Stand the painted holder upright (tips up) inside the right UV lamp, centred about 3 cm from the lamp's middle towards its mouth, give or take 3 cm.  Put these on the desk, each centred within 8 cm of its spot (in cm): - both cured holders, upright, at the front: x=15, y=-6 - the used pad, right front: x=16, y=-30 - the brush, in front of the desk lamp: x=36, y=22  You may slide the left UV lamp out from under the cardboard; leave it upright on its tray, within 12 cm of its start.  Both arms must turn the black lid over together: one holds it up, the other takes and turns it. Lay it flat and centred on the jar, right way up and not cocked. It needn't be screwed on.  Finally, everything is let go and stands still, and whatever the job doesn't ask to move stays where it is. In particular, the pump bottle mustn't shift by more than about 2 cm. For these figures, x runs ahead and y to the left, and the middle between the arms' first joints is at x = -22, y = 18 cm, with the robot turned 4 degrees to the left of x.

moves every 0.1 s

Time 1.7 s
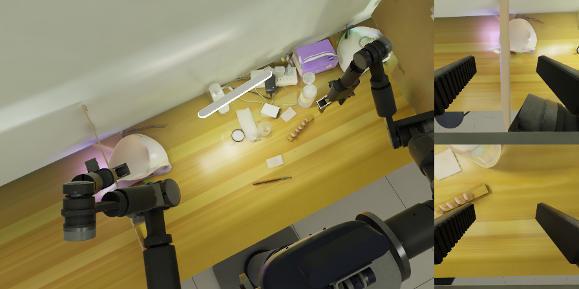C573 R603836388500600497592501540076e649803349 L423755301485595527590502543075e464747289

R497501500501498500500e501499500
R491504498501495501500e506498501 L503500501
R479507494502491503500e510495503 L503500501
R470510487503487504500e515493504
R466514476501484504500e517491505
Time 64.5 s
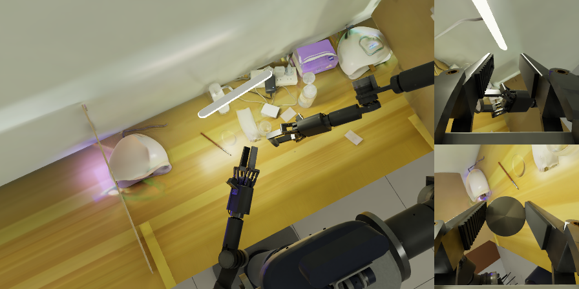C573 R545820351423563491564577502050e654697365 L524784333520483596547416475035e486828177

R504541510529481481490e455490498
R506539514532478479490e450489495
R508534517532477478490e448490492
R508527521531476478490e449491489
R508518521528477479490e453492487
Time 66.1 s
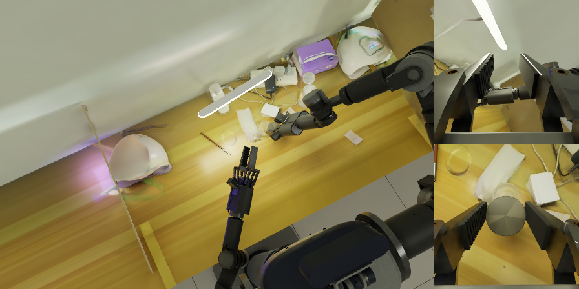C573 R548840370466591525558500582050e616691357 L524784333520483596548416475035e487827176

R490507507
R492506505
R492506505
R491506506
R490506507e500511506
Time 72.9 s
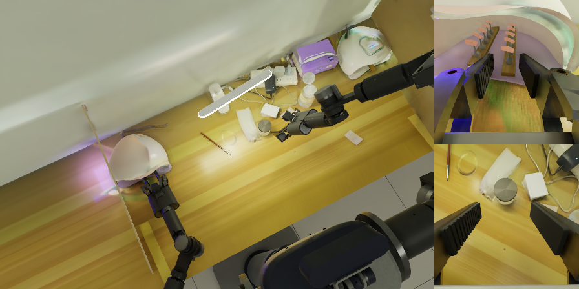C573 R553829367466591524558500581064e625683354 L432853331456541580587501548033e452827184

L500499500500500500485
L500499500500500500480
L500500500500500500492
L500499500500500500492
L500499500500500500493
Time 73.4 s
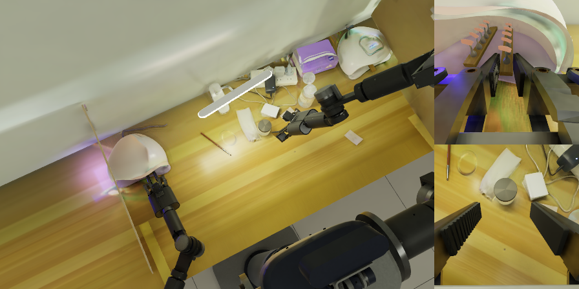C573 R553829367466591524558500581064e625683354 L433853331456541580588501548018e452827184

L502492496
L504485492
L503490495
L501497499
hold
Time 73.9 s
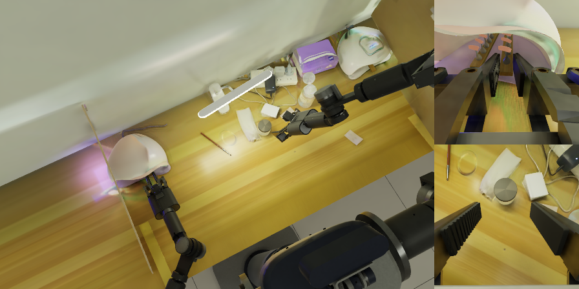C573 R553829367466591524558500581064e625683354 L433850329455541579587501549017e454827182

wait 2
L506500497e507501496
L519500490502501498490e525502484
L533501479503501497490e547501469
L539503467503499496490e566496457
L540503458502498496490e579487450
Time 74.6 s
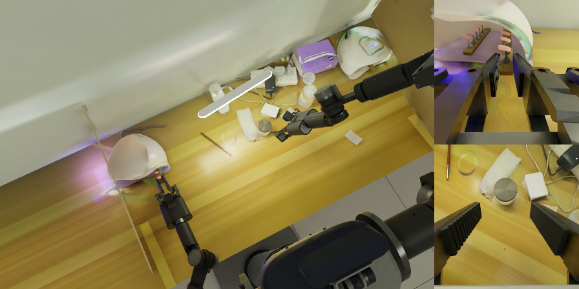C573 R553829367466591524558500581064e625683354 L447848320457538582588497547017e473826170

L533505450499496497490e583476449
L527507447497495499490e582466452
L519508450495495500490e571461461
L513509458494496500490e555464471
L507506472496498500490e534475483
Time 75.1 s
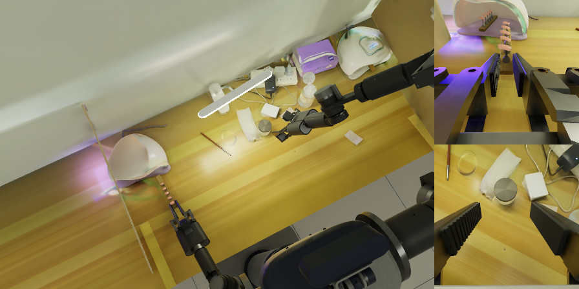C573 R553829367466591524558500581064e625683354 L458850297452541577585500552017e508812151

L503504488e514489493
L500502497
hold
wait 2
L506500504500502500490e499501501
L522499514500509500490e491504500
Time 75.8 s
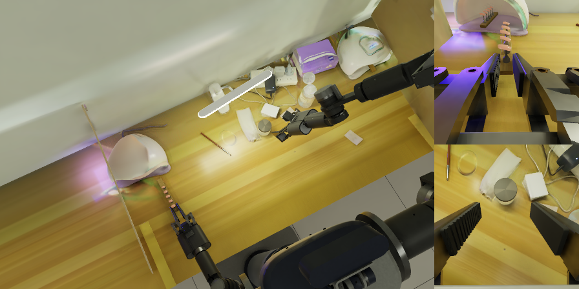C573 R553829367466591524558500581064e625683354 L461851297454543578587501550017e509810149

L541497523501518501504e480508499
L557494528503525502500e471511498
L567491526505529503490e465512498
L571487520507530504490e462511499
L568487510507527505490e463510500
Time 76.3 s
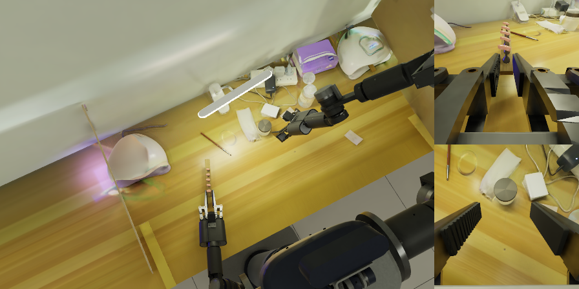C573 R553829367466591524558500581064e625683354 L494847310496535594600504503017e495814148

L560488502507523504490e467508501
L546490498506518503490e473505501
L526494497503511501490e483503501
L509498499501504500490e493501500
hold
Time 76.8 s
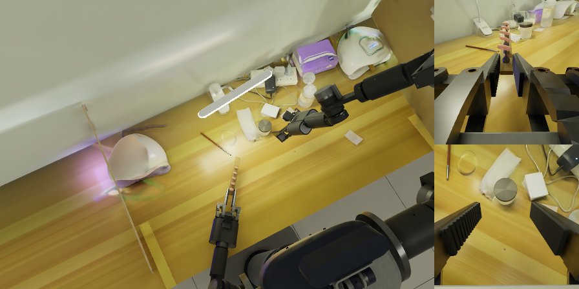C573 R553829367466591524558500581064e625683354 L511843310516528594598508481017e485817148

hold
hold
hold
L502500502e500501502
L508501508500502499490e498506510
L518501516500504497490e496512520
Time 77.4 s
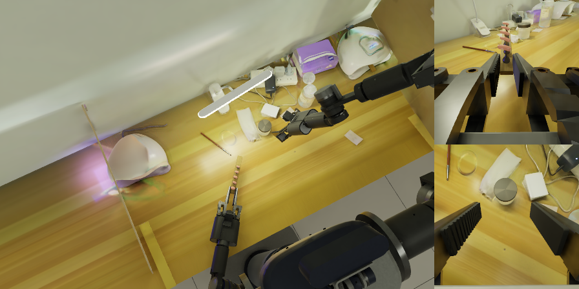C573 R553829367466591524558500581064e625683354 L513843312519528594598506479017e484818152

L527500523499505496490e494516531
L536499528498507497490e492519540
L545499529498510497490e490520548
L553498528498513497490e488518553
L556499524498515499490e487515556
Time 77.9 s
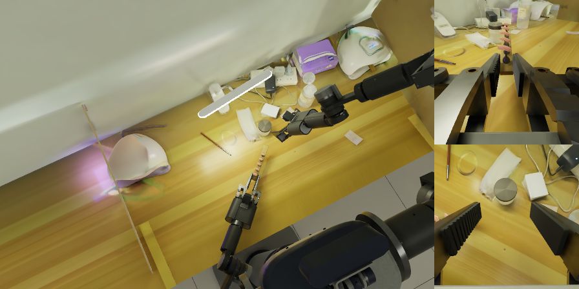C573 R553829367466591524558500581064e625683354 L536846325537532587592498462017e479827173

L559500518497516501490e487512557
L559502512497517503490e487508558
L553502506498517504490e488504553
L545504501497516504490e490501548
L536504499498513504490e492499540
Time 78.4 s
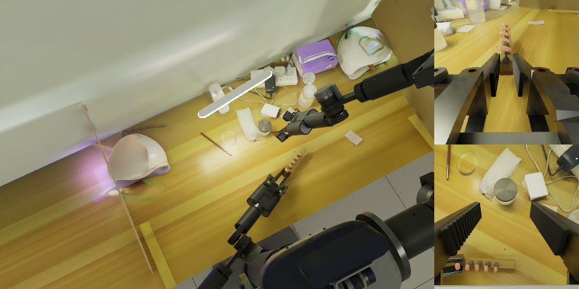C573 R553829367466591524558500581064e625683354 L564849329559540570577498436017e473830199

L525503498499510504490e494498530
L514502498499506503490e496498518
L505499501e499499508
hold
hold
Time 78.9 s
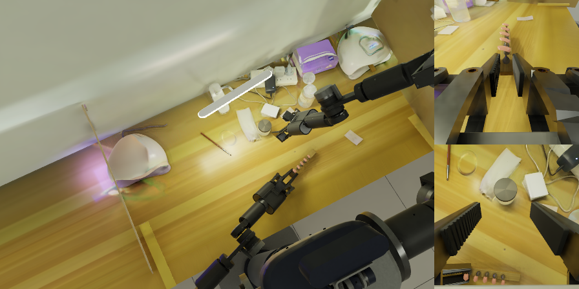C573 R553829367466591524558500581064e625683354 L569850328563543565572500430017e471830206

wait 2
L502505502
L503511503
L504513504
L503510503
L501504501501500500514
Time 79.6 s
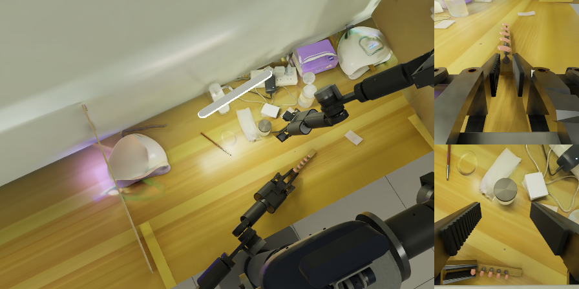C573 R553829367466591524558500581064e625683354 L571854330563543565572500431017e472830207

L500501500501500500508
L500501499500500500512e494499503
L499500498500500500506e492499504
L494479496500500501511
L492458493500500500509
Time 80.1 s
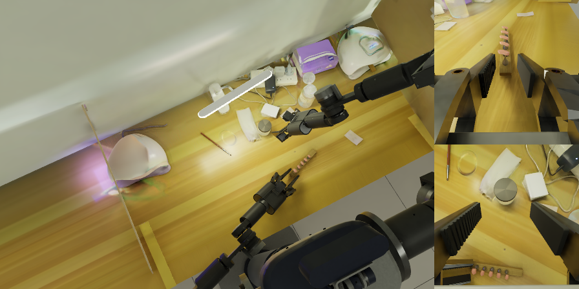C573 R553829367466591524558500581064e625683354 L570849328563544564572500430032e470830208

L496470496501500499506
L500491500
L500501500
hold
hold
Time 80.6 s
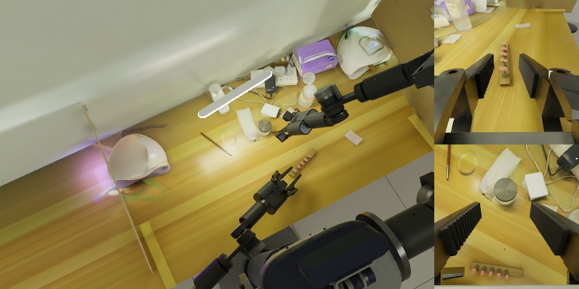C573 R553829367466591524558500581064e625683354 L570844327563542565571501430034e469829208

hold
hold
hold
hold
L495500502499498500500e499500500
L480500509498493499500e500501494
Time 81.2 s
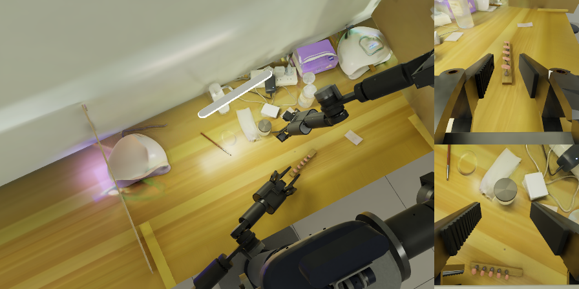C573 R553829367466591524558500581064e625683354 L567844329561543566574499432034e469830207

L461501517498487498500e501502485
L441503522497481497500e502502478
L423506523496477496500e503502472
L407508519495473495500e504502467
L394510511495469495500e504500464
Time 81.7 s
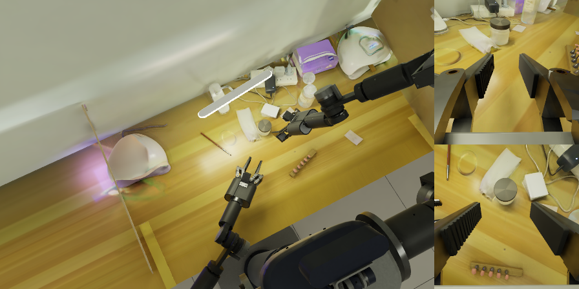C573 R553829367466591524558500581064e625683354 L527845339532544584595490469034e470830195

L387511502497468496500e504499462
L383512490497468498500e505497461
L386511480498470498500e506496463
L393507473500472499500e505495465
L406506468499475501500e504494469
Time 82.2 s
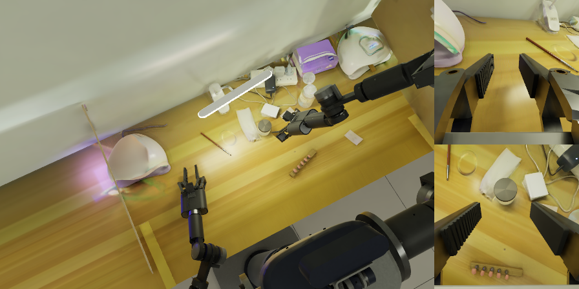C573 R553829367466591524558500581064e625683354 L468849330484545588596486525034e473829177

L424503468500480501500e504494475
L444500474501485501500e503495480
L468501483500491501500e502497488
L489501493e501499495
L498501498
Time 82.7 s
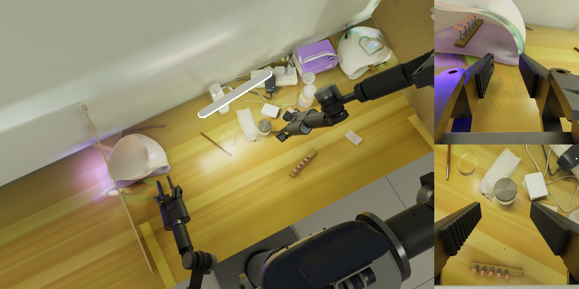C573 R553829367466591524558500581064e625683354 L448849321467544583589487543034e474827170

hold
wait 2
L477502501499496504500e499502505
L437507499496489511500e500505516
L430506498496487512500e501505518
L465502499498493506500e501503511
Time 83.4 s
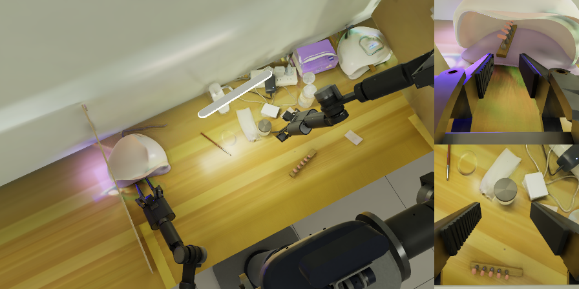C573 R553829367466591524558500581064e625683354 L427851319450543575584500555034e474828174

L493500501
hold
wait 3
L497501505
L494503510
L492503511
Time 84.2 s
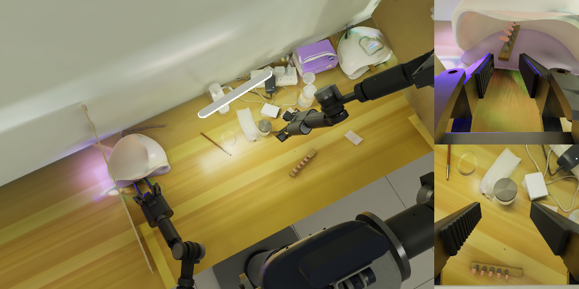C573 R553829367466591524558500581064e625683354 L425852321450543575583501555034e473829177

L493502510
L494501509
L494501508
L494502508
L495502507
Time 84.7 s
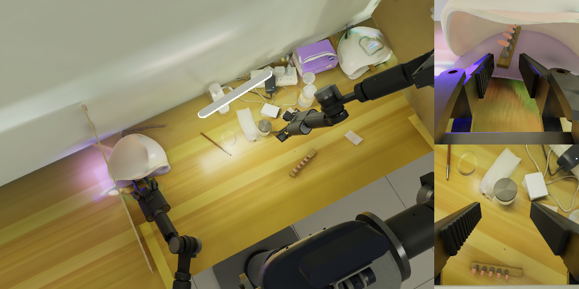C573 R553829367466591524558500581064e625683354 L422853326450543575583501555034e471830181

L495501506
L497500504
L498501503
L497503503
L497502503
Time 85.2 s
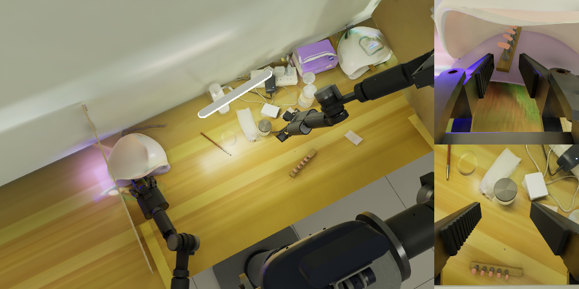C573 R553829367466591524558500581064e625683354 L420853328450543575583501555034e470830183

L499500502500500500475
L500500500500500500475
L500500499500500500484
L499500500500500500492
L499500500500500500492
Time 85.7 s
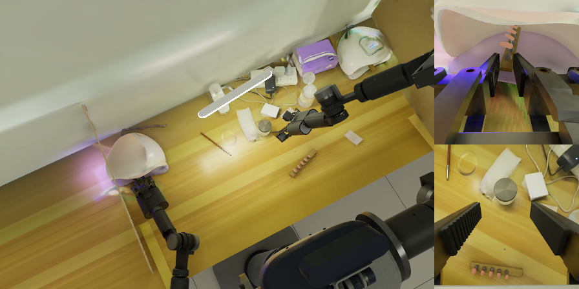C573 R553829367466591524558500581064e625683354 L420853328450542576583500555019e469830183

L500500500500500500492
L502492496
L504484492
L504490495
L502497499
hold
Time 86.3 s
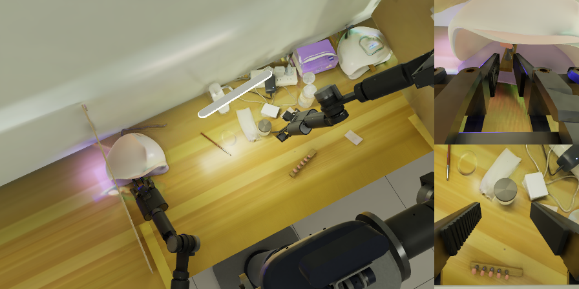C573 R553829367466591524558500581064e625683354 L421850326449543575583501556019e471830181

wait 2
L508501497e507499495
L525503488501501500490e525497483
L546505476501502499490e547492469
L558506465501502498490e564484459
L562502458e573474455
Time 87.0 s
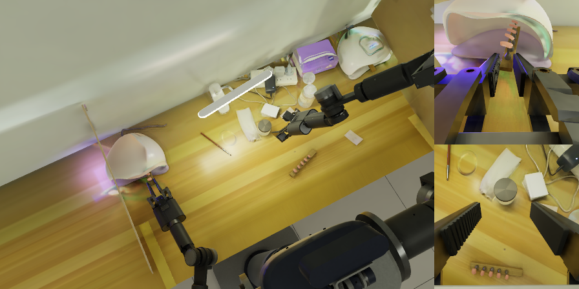C573 R553829367466591524558500581064e625683354 L440849316451540578585501553019e489825170

L555499455e573465458
L545496459498498498490e566461465
L533496465497498498490e553464474
L519498478497499499490e533475485
L507501490e514489495
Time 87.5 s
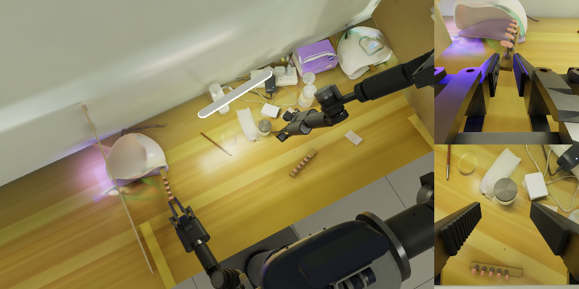C573 R553829367466591524558500581064e625683354 L458847300451543576584501554019e516810155

L502501498
hold
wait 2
L504501498499504503490e498498493
L515507492497513509490e490492478
L523513486495519513490e484488467
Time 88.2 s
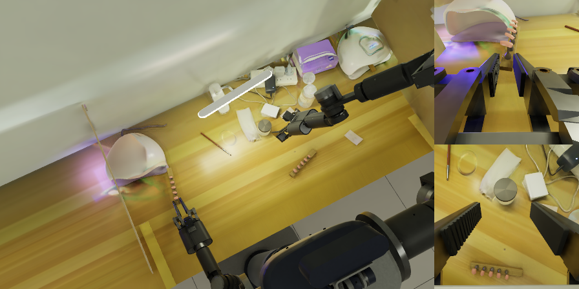C573 R553829367466591524558500581064e625683354 L463847299458541581590510542019e515808151

L519513485496516511490e486489472
L508507491498507504490e494494487
L501504496
hold
hold
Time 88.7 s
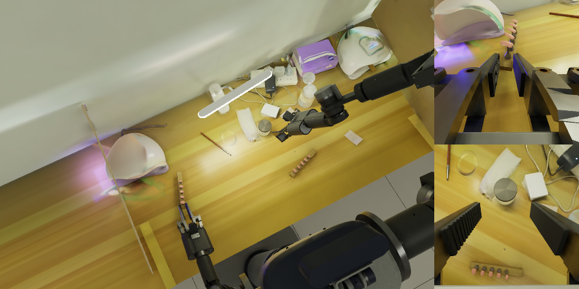C573 R553829367466591524558500581064e625683354 L467850297464540584593517532019e512806145

hold
L502499502e501501502
L509498510502501498490e498505506
L517496521503503496490e493511511
L526493532504506495490e489518518
L534489539506508494490e485521523
